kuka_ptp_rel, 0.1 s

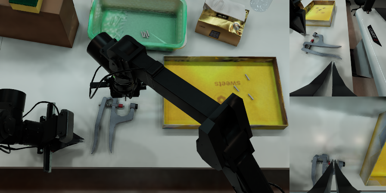R joints 45 140 125 -71 5 42, 354 40 40, 11 1 -99, 6 -100 0, 3. L joints -2 87 36 -31 54 83, 225 154 43, 3 -81 -58, -100 -4 0, 0. Camera 3 3 850, 39 -2 -92, 0 -100 2

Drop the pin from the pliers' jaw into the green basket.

R: PTP_REL {A1 -1.16, A2 -1.65, A3 0.79, A4 0.60, A5 0.56, A6 -2.29}
R: GRIP(0.0)
L: PTP_REL {A1 -4.26, A2 -5.23, A3 -2.46, A4 4.59, A5 -6.31, A6 -14.11}
